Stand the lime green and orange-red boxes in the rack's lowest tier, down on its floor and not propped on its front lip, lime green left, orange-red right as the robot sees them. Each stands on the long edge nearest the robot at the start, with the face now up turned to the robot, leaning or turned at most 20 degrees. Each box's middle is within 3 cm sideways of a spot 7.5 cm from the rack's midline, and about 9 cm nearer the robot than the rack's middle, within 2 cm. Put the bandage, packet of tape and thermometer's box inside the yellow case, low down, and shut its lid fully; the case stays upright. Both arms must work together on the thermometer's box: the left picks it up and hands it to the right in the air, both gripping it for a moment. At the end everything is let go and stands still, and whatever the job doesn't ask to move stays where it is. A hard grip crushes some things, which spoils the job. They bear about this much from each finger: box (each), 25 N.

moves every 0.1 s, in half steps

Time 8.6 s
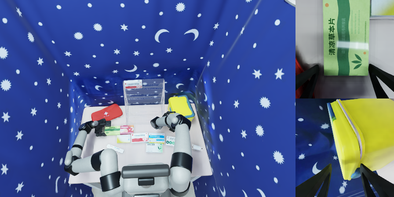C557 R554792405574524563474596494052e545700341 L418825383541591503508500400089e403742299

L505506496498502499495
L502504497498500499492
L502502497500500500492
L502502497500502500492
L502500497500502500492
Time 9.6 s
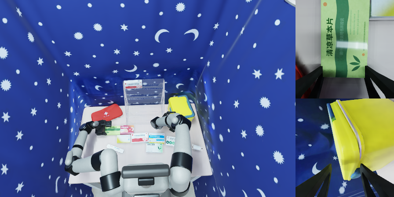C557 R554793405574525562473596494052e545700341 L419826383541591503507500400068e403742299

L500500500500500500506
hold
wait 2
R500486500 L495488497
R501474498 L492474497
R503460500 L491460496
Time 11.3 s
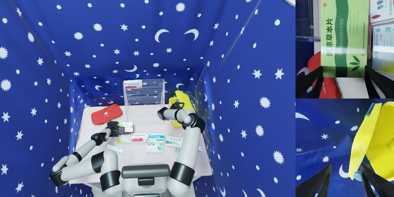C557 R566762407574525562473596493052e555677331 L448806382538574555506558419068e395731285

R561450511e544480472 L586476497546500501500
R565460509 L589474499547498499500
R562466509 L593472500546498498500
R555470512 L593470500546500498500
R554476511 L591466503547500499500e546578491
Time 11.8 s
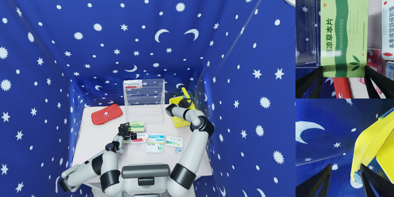C557 R579754410573526563472596493052e563674325 L469800381538546580504586448068e401747280

R545480502e533500484 L588466503547498499500e552574495
R535484495e533500484 L581470506544498499500
R499486480 L565466512540496499500
R467490464499502502500 L560474505533498499500
R436496460502516514500 L542486503523498499500
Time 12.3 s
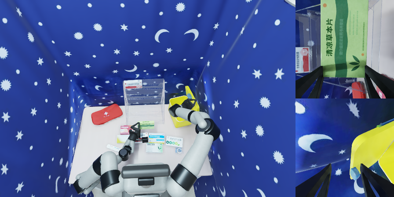C557 R581751405576527559470595494053e567673323 L487794382537518591504598479068e413762279

R424494466510532524500 L528488502516498499500
R414506476514542532500 L515490503512498501500
R419518480513546534500 L512496501507500500500e521520488
R426526480512550535500 L506498502e516518484
R429526479512550535500e454504524
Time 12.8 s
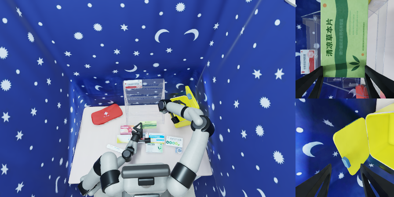C557 R561754399583546531446582521053e562674327 L491793381537512592505599486068e418766277

R425524481512550535500e450498519 L499496504
R421516484513548534500 L498494506
R422518482513548534500 L498494506
R422518482515550535500 L499496504
R426528477512550535500e467498509 Le509510487
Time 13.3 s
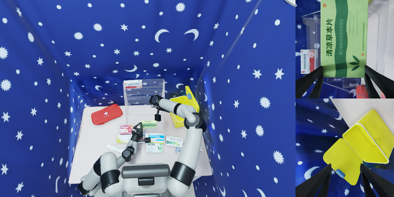C557 R542759394571570502441558556053e556676331 L490792382536511592505599486068e418767277

R424524476511550537500e462492505 Le510510485
R418518484514548536496
R421518484514548536500 L502502497
R420520485514548536500
R422526479511548537500e491504506
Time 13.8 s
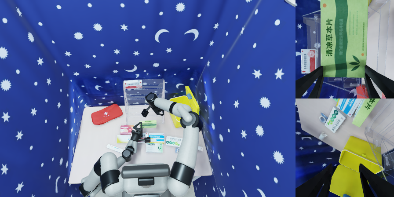C557 R524763391541590485459533585049e552676333 L490792382536511593505599487068e419768275

R420528478511548537500e497506505
R421522481514548536500
R422526479512546535500 Le508508489
R433536477510544531500 Le508508489
R462546485507532522500
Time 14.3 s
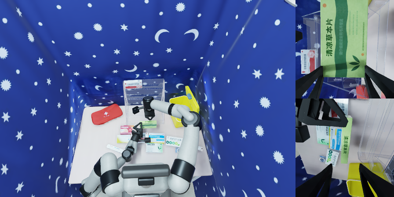C557 R505770387506599486489514598049e554680335 L491792382536511592505599486068e420769274

R477550484502518514500
R492538487499508504500
R497522493
R498510496
hold
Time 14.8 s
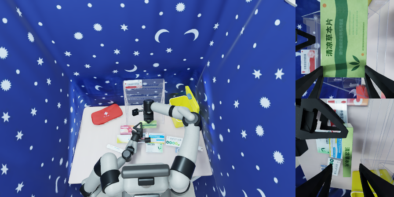C557 R503776385501599486494514599049e556685337 L490792382536511593505599486068e420769274

hold
hold
R497520500
R493538500
R490548493
R496544492
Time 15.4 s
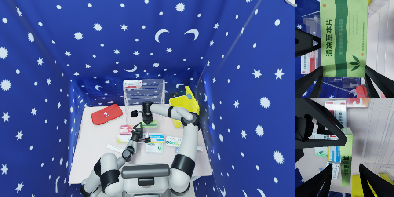C557 R501782385500599486494514599049e555689339 L490792382536511593505599486068e420769274

R501532496
R503524495
R501512498501500498495
R503506500501500498495
R501504498501498498492
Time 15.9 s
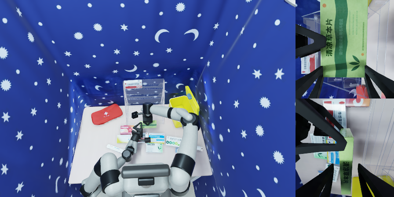C557 R501785384500599487495513599043e555691339 L490792382536511593505599486068e420769274

R501504498500498497492
R501504498500498497492
R500502497498500499492
R501502498500500500492
R501502498500500500492
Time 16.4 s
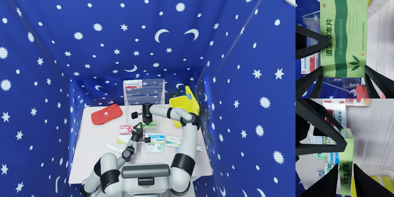C557 R501785384501599487494513599028e555692339 L490792382536511593505599486068e420769274

R501502498500500500492
R503500500500500500492
R503500500500500500492
R500500500500500500492
R500500500500500500493
